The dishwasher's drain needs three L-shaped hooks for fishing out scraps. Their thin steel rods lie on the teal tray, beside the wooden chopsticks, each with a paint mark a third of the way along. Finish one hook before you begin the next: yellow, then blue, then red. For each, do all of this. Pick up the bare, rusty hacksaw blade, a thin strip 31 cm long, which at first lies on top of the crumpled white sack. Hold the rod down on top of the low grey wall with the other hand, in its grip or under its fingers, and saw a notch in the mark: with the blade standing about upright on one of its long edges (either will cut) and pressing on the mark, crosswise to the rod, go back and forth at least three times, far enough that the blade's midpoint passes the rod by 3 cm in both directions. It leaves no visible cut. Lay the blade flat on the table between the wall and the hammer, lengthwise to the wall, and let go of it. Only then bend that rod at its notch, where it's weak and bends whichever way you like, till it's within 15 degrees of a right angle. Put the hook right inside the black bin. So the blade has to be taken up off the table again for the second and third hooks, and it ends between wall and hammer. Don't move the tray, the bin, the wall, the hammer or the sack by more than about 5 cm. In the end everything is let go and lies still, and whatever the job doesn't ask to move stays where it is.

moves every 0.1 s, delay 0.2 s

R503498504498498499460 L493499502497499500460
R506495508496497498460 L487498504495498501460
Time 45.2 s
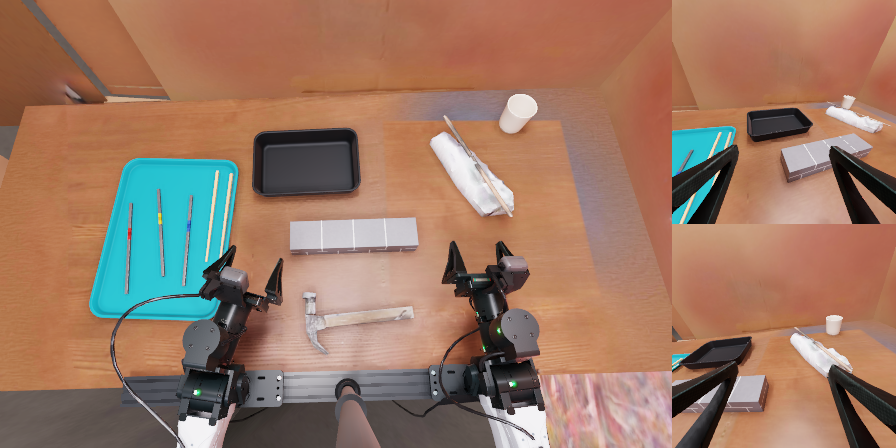C570 R562683312492507599599516507093 L457681306528507596596492473094

R511493516492493496462 L475497508490497501463
R511484521492489494480 L470491510490498501481
R508478522494486493491 L473488509491500502491
R505482524495483493500 L477492509491503502500
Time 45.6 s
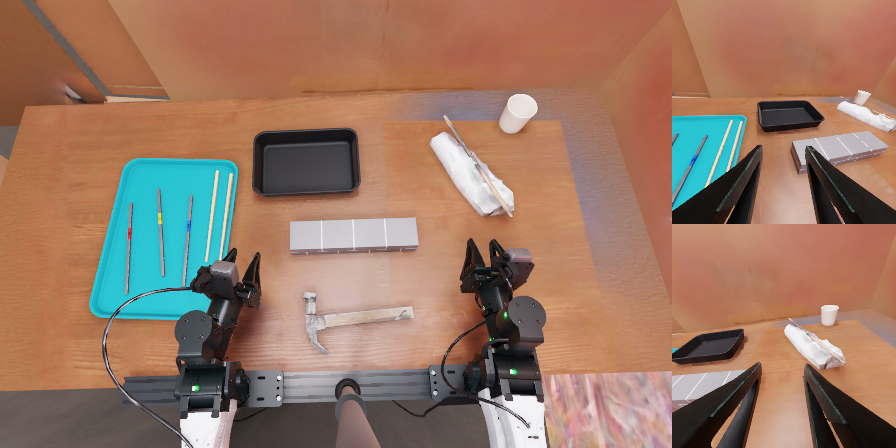C570 R567687315494519598599515503039 L448685308519518597598489483040

R506483526496482492500 L476492511491503503500
R510485528495483491500 L471496513490502504500
R512486528495483490500 L469498513490502505500
R514488529495484489500 L467498514491501506500
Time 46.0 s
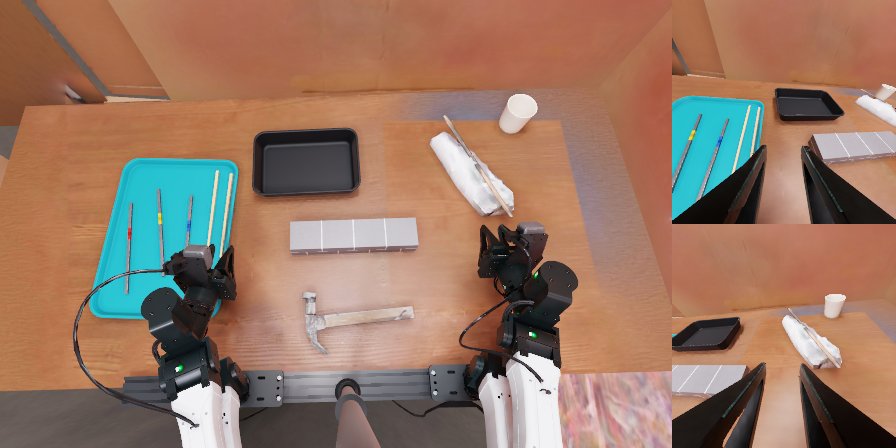C570 R573688323485534593598514511035 L436687311514534593598485491036

R516489529496484489500 L465498515491500506500
R518491530496485489500 L464500516491499506500
R520492530496486488500 L462501516490498507500
R521493531496486488500 L460503516490498507500
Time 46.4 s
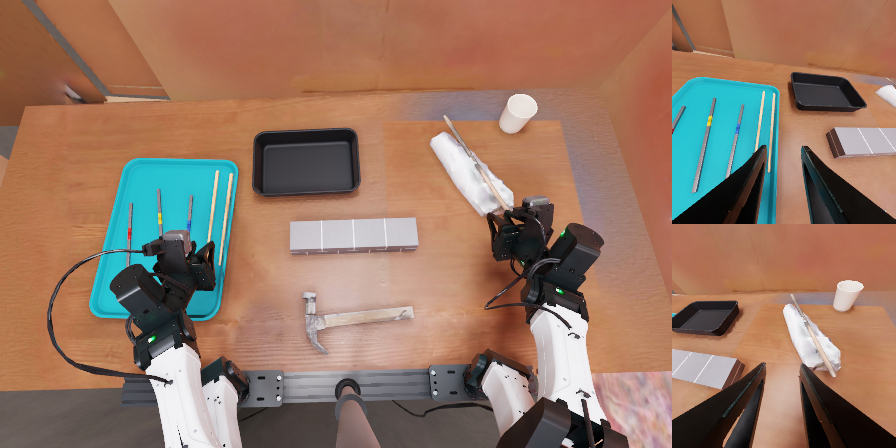C570 R578691331475548584597512522035 L425691314510550586599484498036

R522496531496486488500 L456505516489496508500
R523499532496487488500 L455507516489496508500
R523501531496487488500 L455509515488495508500
R521505527497488489500 L455511515488495508500
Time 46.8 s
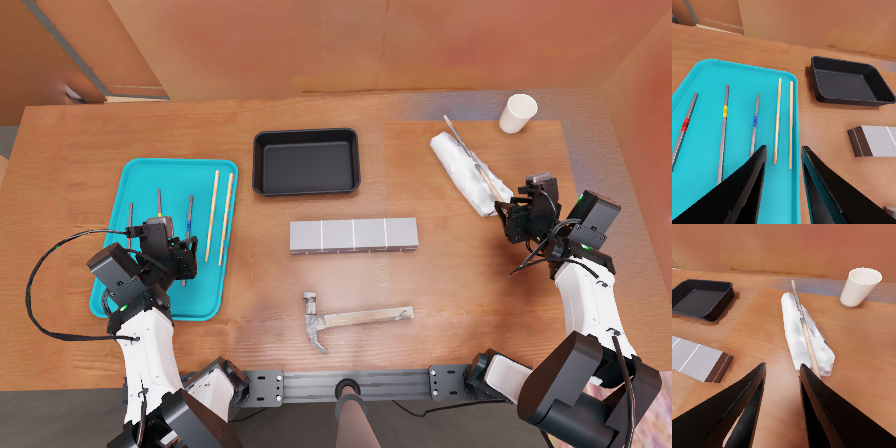C570 R584694339468561573594510533035 L413697318507563577599484504036

R521509524497490489500 L454513514487494508500
R519513520497491490500 L455515513487494507500
R515506516499494492500 L466508509491495506500
R512504512501496493500 L471509508492496506500
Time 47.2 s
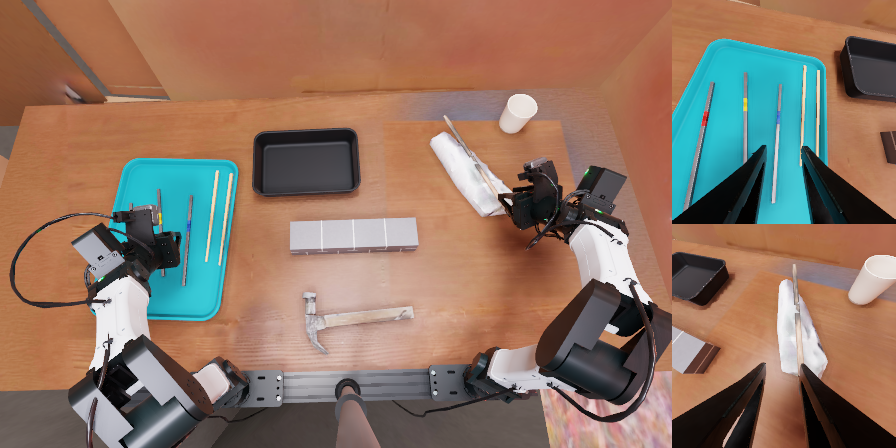C570 R588699346464570562590508543035 L402704322502575566599488511036

R509502509503497495500 L474509507493496506500
R508503509503498496500 L474512508492496505500
R507503509503498497500 L478511507493497504500
R506503507502499497500 L480507507495498504500
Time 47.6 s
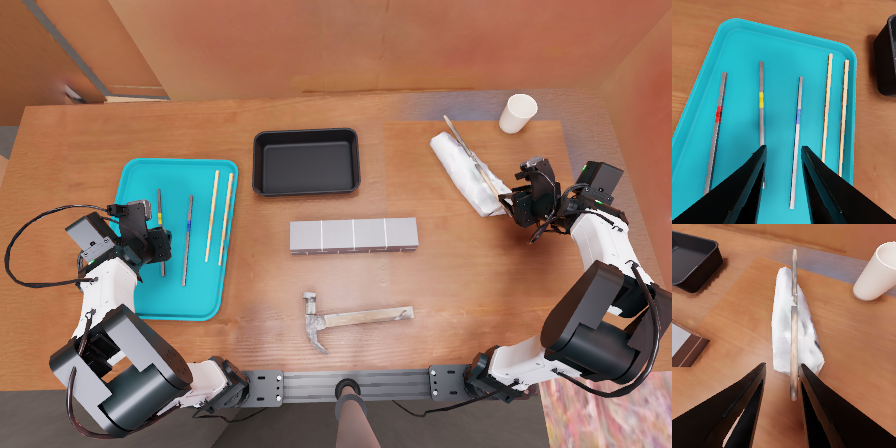C570 R590703347464573559588506546035 L394709324497582557598492517036

R506503506502499497500 L483504507496498504500
R505501505 L486503506497499504500
R504501504 L488502506497499504500
R504501504 L489503506497499503500
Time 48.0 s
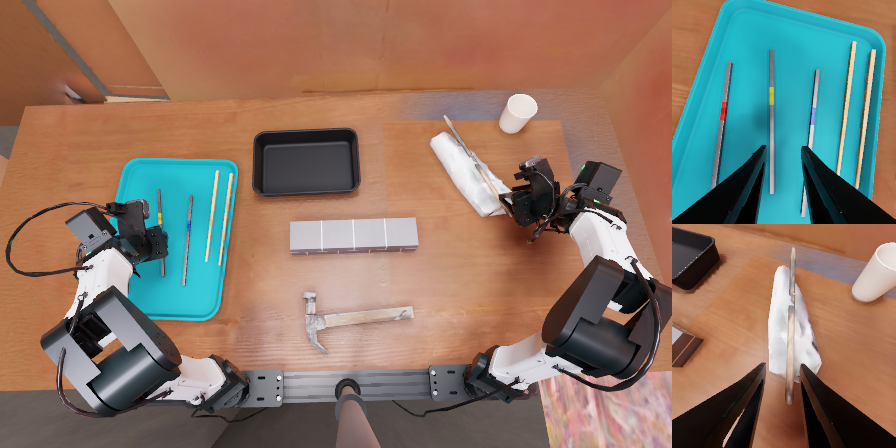C570 R591705348465573559588504547035 L390714325494586551598494520036

R503502503 L489503506498499503500
R503502503 L490503506498499503500
R503501502 L491501506
R502500502 L492497507
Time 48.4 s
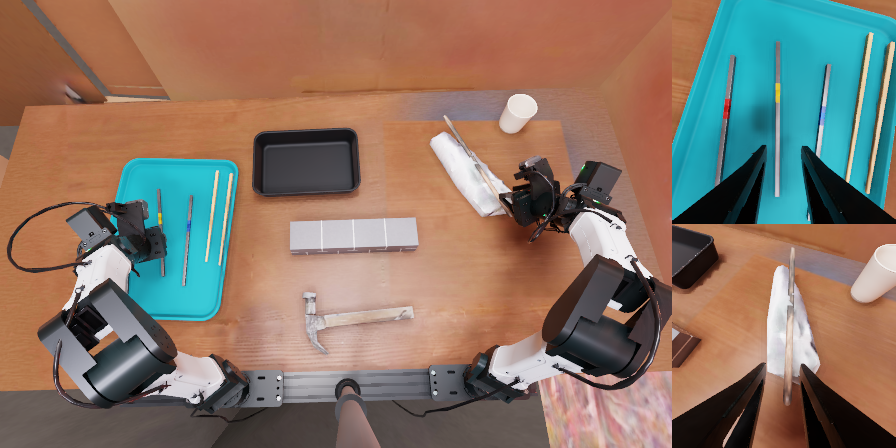C570 R591705349466572560588503547035 L388716324493588547597496522036

R502500501 L493495508
R502499501 L493494509
R502498501 L494494509
R502498501 L494495508
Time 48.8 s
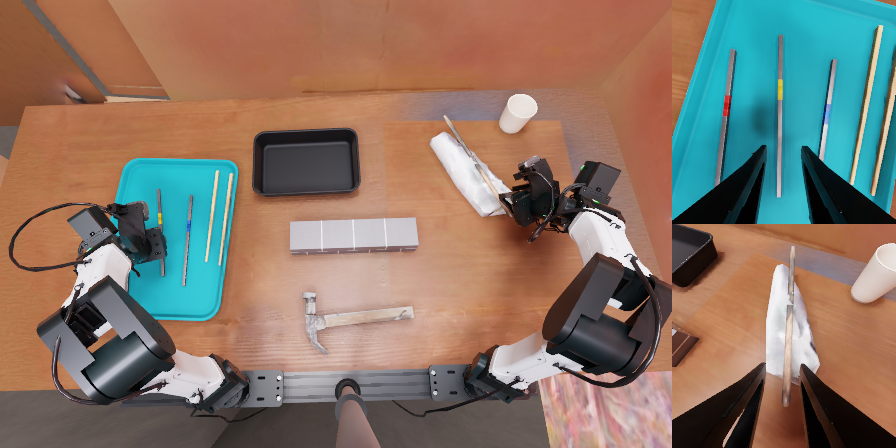C570 R591706349466573560588502548035 L388718324492588546597497523036

R501498501 L496496506
R501499501 L498498504
R501498501 L499499503
R501498501
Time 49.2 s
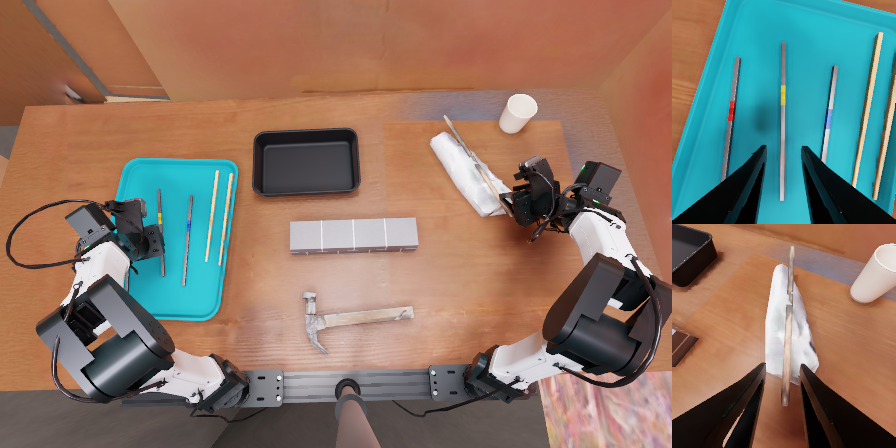C570 R591706349466573560588502548035 L387716325491588547597498523036

R500499501
R500498502
hold
R500499501
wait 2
R500508502500501500500 L499508501
R501516504 L499516502
R499517500 L501517499
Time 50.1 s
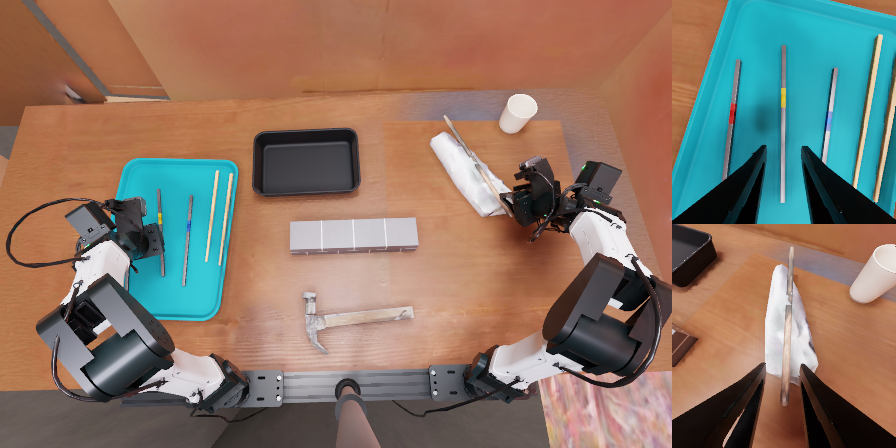C570 R592705350466572560588501548035 L386716326490588547597499522036

R496521496496502502500 L504519495498500498500
R495521495497502502500 L505519494497500498500
R494525493496502503500 L507522492497500497500
R493526490494501504500 L508523491497500497500
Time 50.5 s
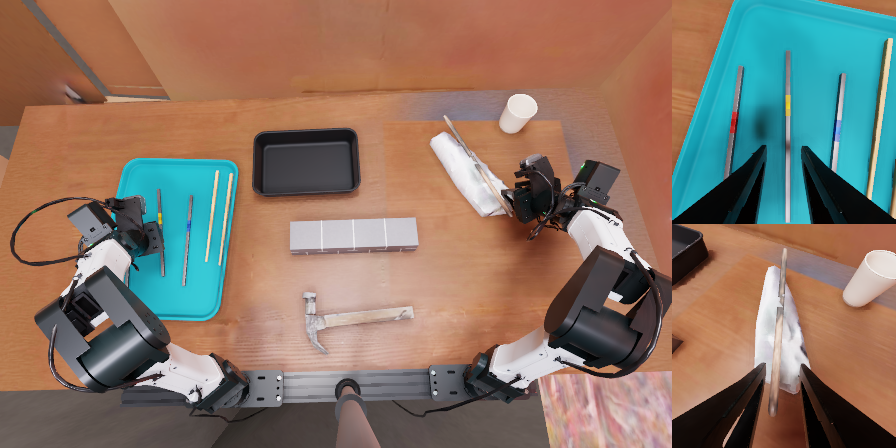C570 R594707353468571563588498547035 L384719329489586549597500522036

R493523490495501503500 L509521490497500497500
R493520491496501503500 L509520489496500497500
R493520491496501503500 L509519489496500497500
R492521490495501503500 L509519489497500497500
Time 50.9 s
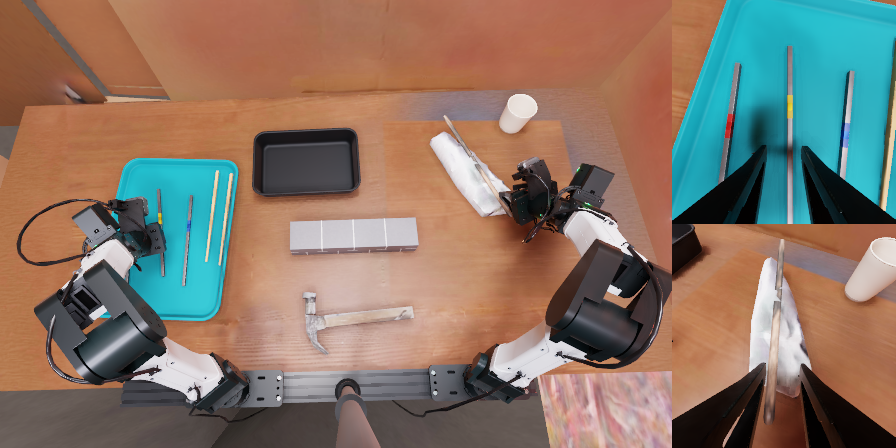C570 R594711353468571563589498546035 L384723329488586549597500522036

R492520490495501503500 L509518489497500497500
R492516490496501503500 L510516488496500497500
R492513490496500502500 L509513489496500497500
R492512490496500502500 L509512489497500497500
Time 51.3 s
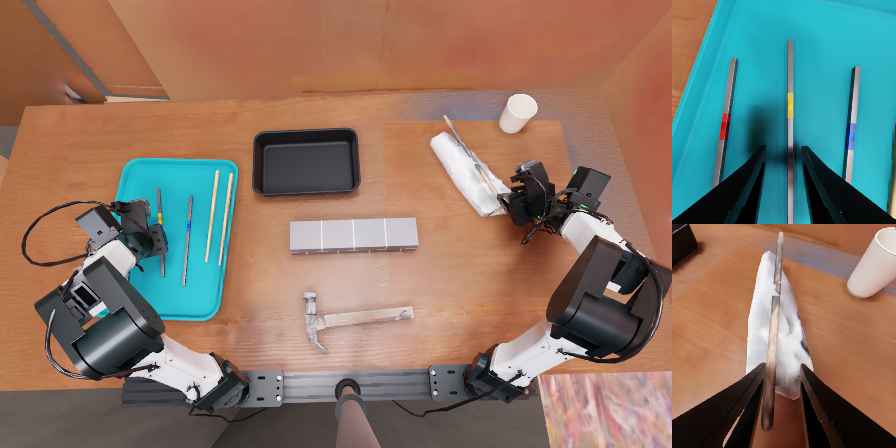C570 R594714353469571563589499546035 L384725329488586549597500522036

R492511490496500502500 L509512489497500497500
R492512490496500502500 L509511489497500497500
R494509493497500502500 L507509492497500497500
R496505496 L504505495
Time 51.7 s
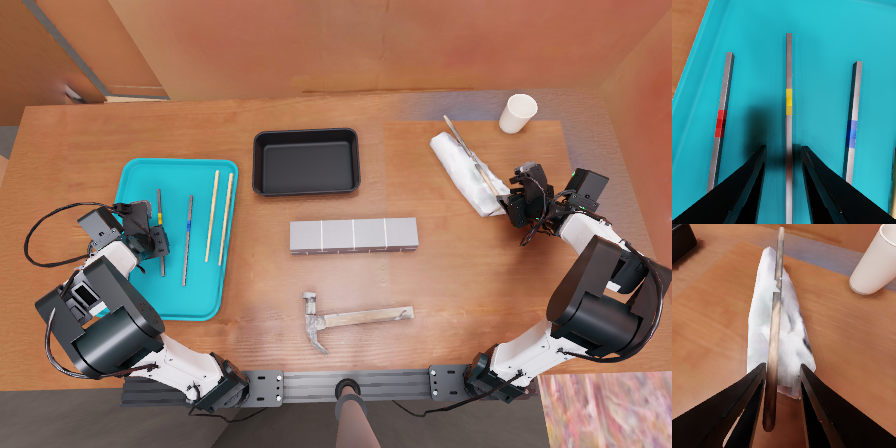C570 R594716352468572562589500545035 L385726328489587548597500522036

R497502499 L503503497
R497501499 L502502498
R497501500 L502501498
R498501499
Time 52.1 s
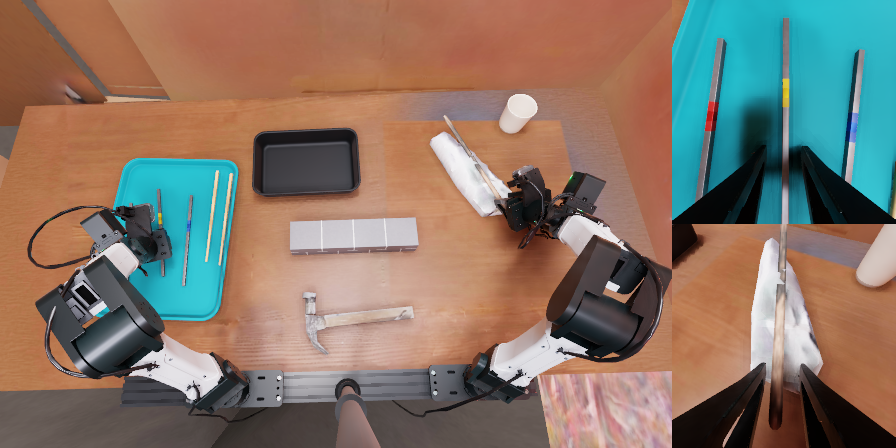C570 R593717351468572561589502545035 L386728327490588547597499522036

hold
hold
hold
hold
